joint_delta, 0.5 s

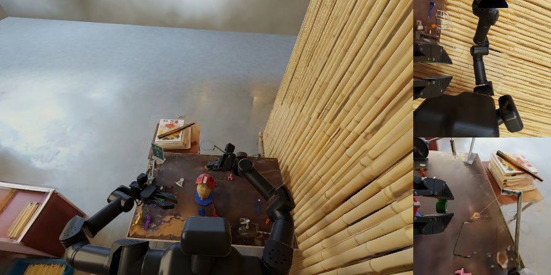R joints -65 -28 64 -72 -136 29 -50, 611 -23 147, 36 43 -83, -16 -85 -51, 29. L joints -26 73 -46 -104 79 -2 -85, 288 159 313, -33 -93 16, -89 36 28, 25. Camera -99 -3 1261, 66 1 -75, 5 -100 2

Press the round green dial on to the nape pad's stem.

R521486496451497471483471 L500500500500500500500501
